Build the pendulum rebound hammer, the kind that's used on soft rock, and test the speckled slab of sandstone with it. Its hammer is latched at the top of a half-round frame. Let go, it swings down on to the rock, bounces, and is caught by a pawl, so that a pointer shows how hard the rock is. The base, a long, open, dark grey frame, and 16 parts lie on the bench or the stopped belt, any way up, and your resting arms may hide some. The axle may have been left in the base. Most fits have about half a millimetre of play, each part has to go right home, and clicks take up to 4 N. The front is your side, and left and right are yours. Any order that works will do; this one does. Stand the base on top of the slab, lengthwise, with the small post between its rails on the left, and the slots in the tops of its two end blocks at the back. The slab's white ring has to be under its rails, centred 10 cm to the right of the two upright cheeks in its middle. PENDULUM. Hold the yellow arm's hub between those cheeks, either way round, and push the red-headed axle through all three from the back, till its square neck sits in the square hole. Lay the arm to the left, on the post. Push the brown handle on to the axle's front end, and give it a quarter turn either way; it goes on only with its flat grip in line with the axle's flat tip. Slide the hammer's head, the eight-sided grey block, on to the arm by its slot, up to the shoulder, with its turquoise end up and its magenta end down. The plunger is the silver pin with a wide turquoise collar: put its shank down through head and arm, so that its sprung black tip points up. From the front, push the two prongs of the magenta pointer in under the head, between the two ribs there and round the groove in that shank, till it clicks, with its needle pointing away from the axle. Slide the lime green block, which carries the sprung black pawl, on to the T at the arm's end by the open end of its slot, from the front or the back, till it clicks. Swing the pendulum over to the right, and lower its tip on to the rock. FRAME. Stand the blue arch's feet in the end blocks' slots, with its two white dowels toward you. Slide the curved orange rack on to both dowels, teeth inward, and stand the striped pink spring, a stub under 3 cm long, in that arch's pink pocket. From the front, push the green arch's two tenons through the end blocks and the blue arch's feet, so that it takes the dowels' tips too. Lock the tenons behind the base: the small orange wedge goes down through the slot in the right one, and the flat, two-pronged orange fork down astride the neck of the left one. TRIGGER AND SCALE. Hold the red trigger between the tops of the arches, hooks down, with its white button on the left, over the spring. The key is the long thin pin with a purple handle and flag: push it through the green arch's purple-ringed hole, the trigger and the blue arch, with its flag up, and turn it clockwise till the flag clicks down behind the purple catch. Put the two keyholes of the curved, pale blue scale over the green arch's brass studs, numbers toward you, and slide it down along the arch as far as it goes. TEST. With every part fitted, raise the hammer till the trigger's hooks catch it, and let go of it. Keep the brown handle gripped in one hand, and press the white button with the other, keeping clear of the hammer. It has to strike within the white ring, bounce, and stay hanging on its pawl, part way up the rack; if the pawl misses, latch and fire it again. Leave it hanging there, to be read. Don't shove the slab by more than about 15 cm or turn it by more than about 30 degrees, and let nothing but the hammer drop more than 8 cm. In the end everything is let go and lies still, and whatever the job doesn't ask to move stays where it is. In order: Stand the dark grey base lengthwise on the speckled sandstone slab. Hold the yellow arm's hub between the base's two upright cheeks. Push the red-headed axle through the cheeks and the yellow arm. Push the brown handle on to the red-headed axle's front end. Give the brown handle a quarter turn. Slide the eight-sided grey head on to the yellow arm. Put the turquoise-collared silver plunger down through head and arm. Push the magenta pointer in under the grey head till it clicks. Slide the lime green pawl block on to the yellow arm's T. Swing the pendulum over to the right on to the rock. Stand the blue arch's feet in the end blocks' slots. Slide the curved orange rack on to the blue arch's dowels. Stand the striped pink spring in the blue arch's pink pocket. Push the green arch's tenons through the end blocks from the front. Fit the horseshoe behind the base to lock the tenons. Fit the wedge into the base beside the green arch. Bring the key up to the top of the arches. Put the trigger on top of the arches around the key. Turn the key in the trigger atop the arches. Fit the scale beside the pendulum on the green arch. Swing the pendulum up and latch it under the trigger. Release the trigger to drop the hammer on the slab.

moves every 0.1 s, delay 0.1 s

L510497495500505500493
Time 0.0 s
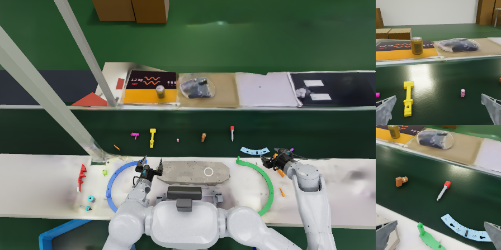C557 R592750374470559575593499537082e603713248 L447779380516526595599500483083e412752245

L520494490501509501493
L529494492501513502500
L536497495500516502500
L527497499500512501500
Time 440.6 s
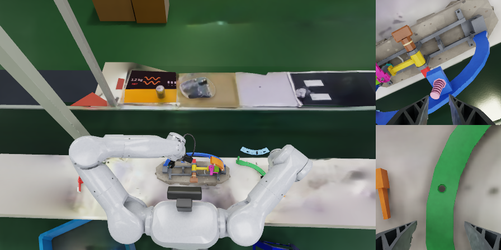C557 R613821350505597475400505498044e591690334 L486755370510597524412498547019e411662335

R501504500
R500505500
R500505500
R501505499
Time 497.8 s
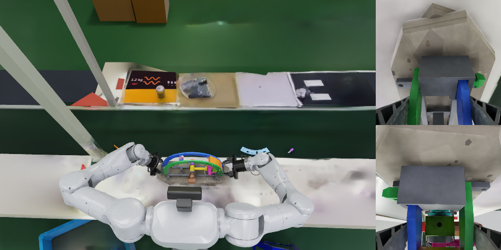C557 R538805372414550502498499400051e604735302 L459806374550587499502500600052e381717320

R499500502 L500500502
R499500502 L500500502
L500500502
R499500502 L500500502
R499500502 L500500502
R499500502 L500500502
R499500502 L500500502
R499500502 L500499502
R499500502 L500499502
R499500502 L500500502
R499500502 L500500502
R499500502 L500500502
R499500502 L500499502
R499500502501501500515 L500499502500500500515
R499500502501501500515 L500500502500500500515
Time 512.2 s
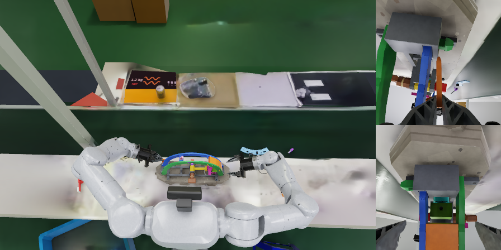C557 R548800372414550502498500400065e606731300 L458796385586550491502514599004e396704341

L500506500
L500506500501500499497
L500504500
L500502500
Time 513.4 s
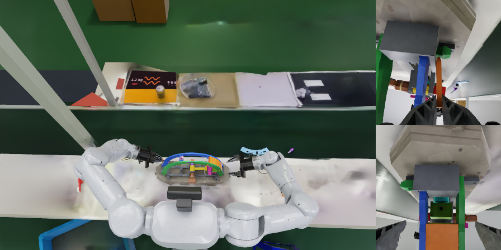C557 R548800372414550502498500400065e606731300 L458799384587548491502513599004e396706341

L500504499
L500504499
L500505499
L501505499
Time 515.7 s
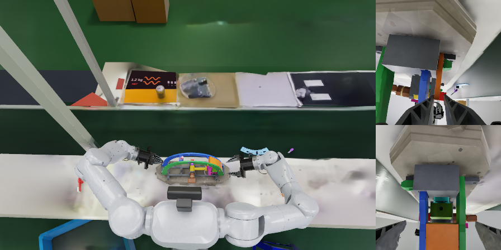C557 R548800372414550502498500400065e606731300 L456801384587548491503513599010e396708341

L496495500
L503497498
L507497496
L507497495
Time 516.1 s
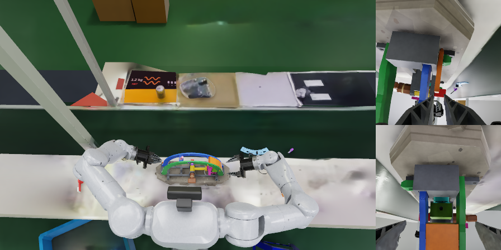C557 R548800372414550502498500400065e606731300 L456799384587548492502513599010e395707341

L504498497500500500490
L501499499500500500490
hold
hold
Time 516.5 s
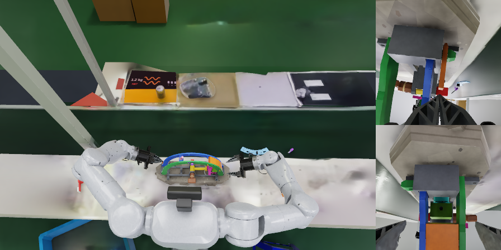C557 R548800372414550502498500400065e606731300 L457799383587548492503513599000e395706341

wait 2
L502503499
L504505499
L504505498
L503504499
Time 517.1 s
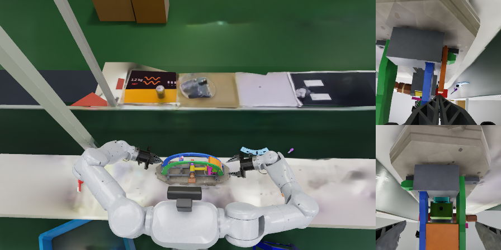C557 R548800372414550502498500400065e606731300 L458800383587549492502513599000e396707341

L501503500
L501503501
L501503501
L502503500
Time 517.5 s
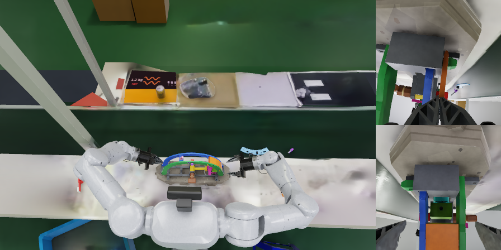C557 R548800372414550502498500400065e606731300 L458802383587549492502513599000e396708341

L501503500
L501502501
hold
hold
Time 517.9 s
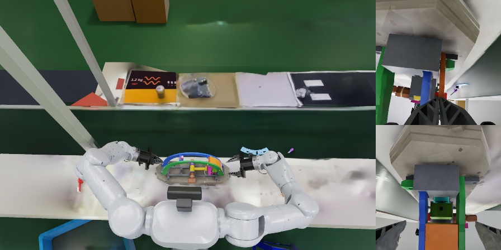C557 R548800372414550502498500400065e606731300 L458802383587548492502513599000e396708341

hold
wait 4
R506498499498501499481 L500498499
R511497497496502497481 L500496499
R515497497496503496488 L500494500
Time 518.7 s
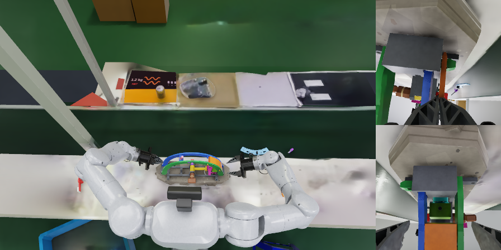C557 R550800371414552502496497400048e607730300 L458802383587549491503513599000e396708341

R510497498498502498500 L500495501
R510498497497502497500 L497494502
R512500495495503496500 L493494502
R514500494495503495500 L492493503
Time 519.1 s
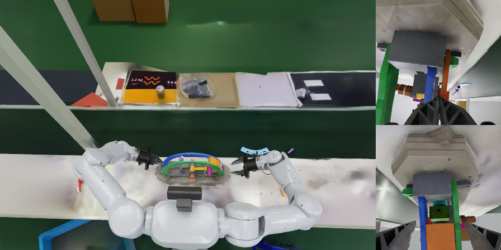C557 R555799370417556502492492401046e608727298 L457800382587549491503513599000e396707341

R514500494495503495500 L492493504
R513500494495503495500 L492492504
R514501494495504495500 L492492503
R514501494495504495500 L492493503
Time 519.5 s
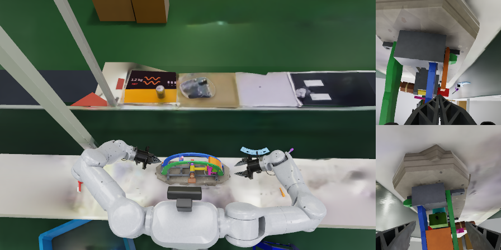C557 R560799368421562502486486402046e610724296 L454798383587549491503513599000e394706340

R514502493495504495500 L492493503
R513502493495503495500 L492493504
R514502492495503495500 L492493504
R514502493496504495500 L495495503
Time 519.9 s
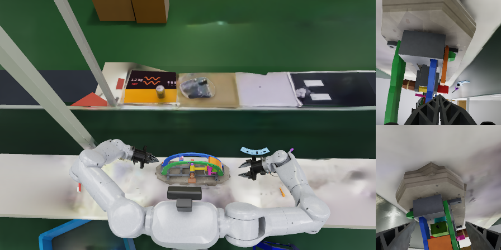C557 R566800366426567502480480404046e611720294 L451797383587549491503513599000e393705338

R514502493496504495500 L498496503
R514502492495504495500 L500497502
R514502492495504495500 L500498502
R514502493495504495500 L500498502
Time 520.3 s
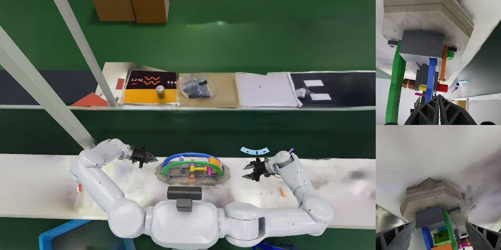C557 R571800364431572502473476407046e612717292 L451796383587549491503513599000e393705338

R514502493495505495500 L500498502
R513502493496505496500 L500498501
R513502492496504496500
R514502492495504495500
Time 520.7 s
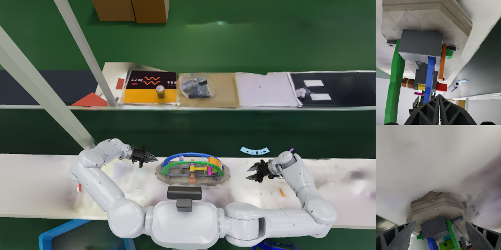C557 R577801361435576502465473410046e612714291 L451796384587548492502513599000e393705338

R514502493496505495500
R514502493496505495500
R514502491496505495500
R514502492496505495500
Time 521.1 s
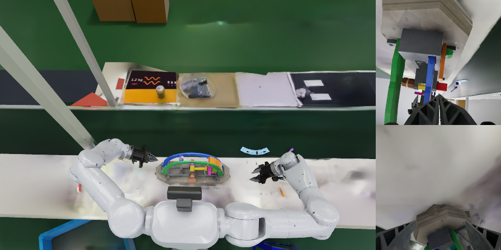C557 R582801359441581502457471415046e613711289 L451796384587548492502513599000e393705338

R514502492496505495500
R513502493496504495500
R513501492496505495500
R513501493496505495500
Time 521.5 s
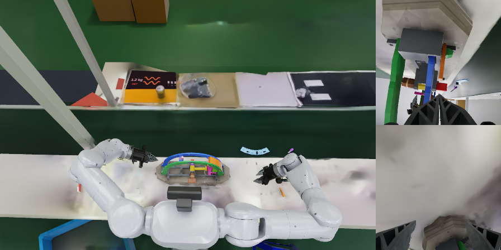C557 R588802357447585502448470420046e613709287 L451796384587548492502513599000e393705338

R514502492496505495500
R514502492497505495500
R513502492497505495500
R514502492497505495500
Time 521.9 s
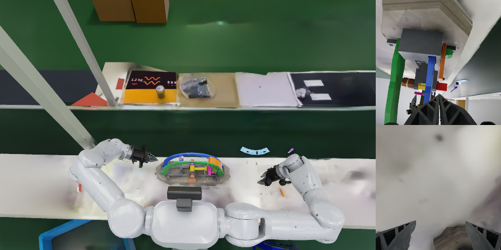C557 R594802354454589502441470425046e613706286 L451796384587548492502513599000e393705338

R513502492497505496500
R514502492496506496500
R514502492496506495500
R514502493497506495500
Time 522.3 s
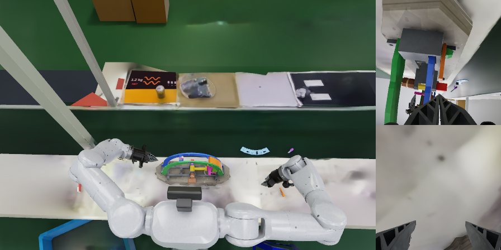C557 R599803352460591501433471432046e613704284 L451796384587548492502513599000e393705338

R513501493497505495500
R513502492497505495500
R513502492498506495500
R514502492498506495500
